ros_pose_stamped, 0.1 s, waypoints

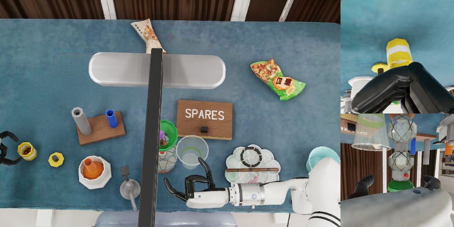R 310 -55 181, 83 49 -26, -51 86 -1, 98, tips -2 74 140, -10 162 144, -18 70 92, -34 75 80, -51 77 69. L 401 445 79, 28 -58 -77, 95 29 12, 50, tips 0 91 126, 16 135 147, 20 69 88, 37 74 78, 53 77 69. Camera 7 -18 1209, 42 0 -91, 0 -100 0
right_pose: {position: {x: 0.3101, y: -0.0553, z: 0.1807}, orientation: {x: -0.213, y: 0.765, z: 0.158, w: 0.588}}
right_gripper: {position: 0.0982}
right_thumb: {thumb_x: -0.0021, thumb_y: 0.0744, thumb_z: 0.1395}
right_index: {index_x: -0.0099, index_y: 0.1622, index_z: 0.1444}
right_middle: {middle_x: -0.0179, middle_y: 0.0695, middle_z: 0.0924}
right_ring: {ring_x: -0.0344, ring_y: 0.0747, ring_z: 0.0803}
right_little: {little_x: -0.0505, little_y: 0.0770, little_z: 0.0692}
left_pose: {position: {x: 0.4008, y: 0.4450, z: 0.0793}, orientation: {x: 0.575, y: 0.743, z: -0.154, w: 0.306}}
left_gripper: {position: 0.0502}
left_thumb: {thumb_x: 0.0000, thumb_y: 0.0912, thumb_z: 0.1262}
left_index: {index_x: 0.0163, index_y: 0.1350, index_z: 0.1472}
left_middle: {middle_x: 0.0205, middle_y: 0.0688, middle_z: 0.0875}
left_ring: {ring_x: 0.0371, ring_y: 0.0737, ring_z: 0.0777}
left_little: {little_x: 0.0531, little_y: 0.0775, little_z: 0.0691}

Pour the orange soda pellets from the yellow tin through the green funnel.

right_pose: {position: {x: 0.3095, y: -0.0558, z: 0.1811}, orientation: {x: -0.212, y: 0.763, z: 0.158, w: 0.590}}
right_gripper: {position: 0.1042}
right_thumb: {thumb_x: -0.0021, thumb_y: 0.0752, thumb_z: 0.1392}
right_index: {index_x: -0.0100, index_y: 0.1614, index_z: 0.1447}
left_pose: {position: {x: 0.3963, y: 0.4626, z: 0.0695}, orientation: {x: 0.482, y: 0.774, z: -0.175, w: 0.371}}
left_gripper: {position: 0.0640}
left_thumb: {thumb_x: 0.0004, thumb_y: 0.0894, thumb_z: 0.1280}
left_index: {index_x: 0.0162, index_y: 0.1376, index_z: 0.1473}
